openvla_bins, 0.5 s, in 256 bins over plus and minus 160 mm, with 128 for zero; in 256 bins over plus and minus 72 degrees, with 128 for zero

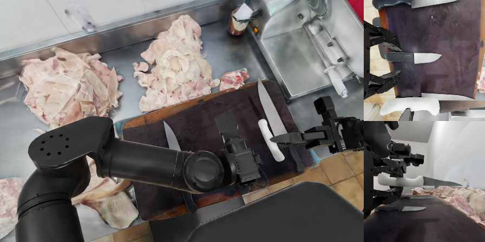R 266 63 663, -100 8 -3, 0 30 95, 30. L 185 143 697, 25 23 94, 93 -32 -17, 56. Camera 807, 0 -32 -95

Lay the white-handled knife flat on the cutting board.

128 128 128 128 128 128 0 133 106 117 139 161 116 151
